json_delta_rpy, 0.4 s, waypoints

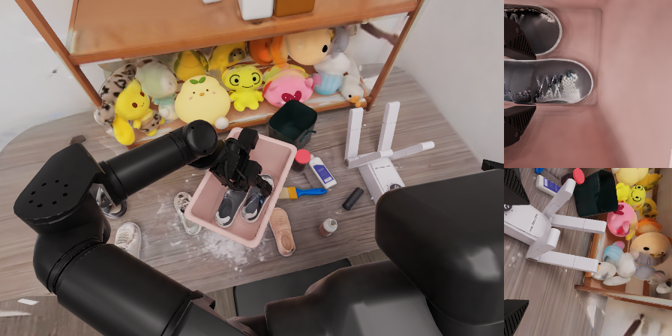R 266 -446 272, 74 34 -59, 39 -92 -3, 108. L 355 131 63, -3 -23 -97, -53 -82 21, 59. Camera 70 200 781, 46 -9 -88, -19 -98 0

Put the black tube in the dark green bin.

{"left": {"position": {"x": 0.2, "y": -1.5, "z": 0.6}, "rotation": {"roll": -0.4, "pitch": 0.0, "yaw": -0.2}, "grip": 0.58}}
